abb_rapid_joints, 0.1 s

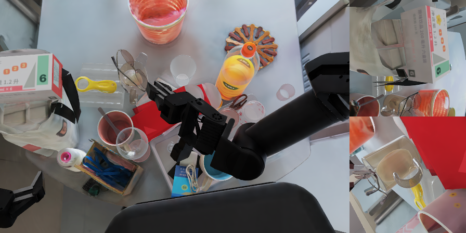R joints -70 -23 138 -106 68 59 28, 422 37 141, 73 54 -41, -26 78 56, 16. L joints 61 13 43 -158 29 46 -24, 250 337 258, 77 -20 -60, -25 -97 0, 107. Camera 159 20 898, 23 -3 -97, -14 -99 0
T_ROB_R: MoveAbsJ [-70.5,-22.8,138.0,-105.7,67.6,59.0,27.5], vmax, fine, tool0;
T_ROB_R: g_MoveTo 15.9;
T_ROB_L: MoveAbsJ [60.6,13.1,42.7,-157.7,28.6,46.0,-24.2], vmax, fine, tool0;
T_ROB_L: g_MoveTo 106.6;

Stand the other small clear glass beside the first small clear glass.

T_ROB_R: MoveAbsJ [-71.9,-24.1,139.3,-108.8,69.6,59.9,29.5], vmax, fine, tool0;
T_ROB_R: g_MoveTo 16.9;
